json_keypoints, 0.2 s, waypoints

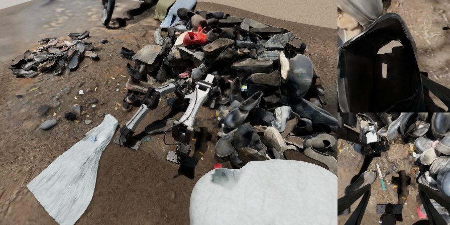R 274 -245 291, 43 0 -90, 0 -100 0, 98. L 488 -127 17, 7 -56 -83, -100 -9 -2, 88. Camera -414 -250 1008, 60 20 -78, 31 -95 0
{"right": {"points": [222.6, -245.5, 399.7, 273.7, -186.0, 291.4, 273.9, -304.2, 291.0]}, "left": {"points": [480.2, -59.8, 116.6, 434.7, -131.4, 16.2, 542.0, -122.2, 18.8]}}

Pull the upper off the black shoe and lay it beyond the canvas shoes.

{"left": {"points": [474.7, -51.1, 137.2, 427.3, -120.8, 39.1, 524.1, -124.3, 42.7]}}
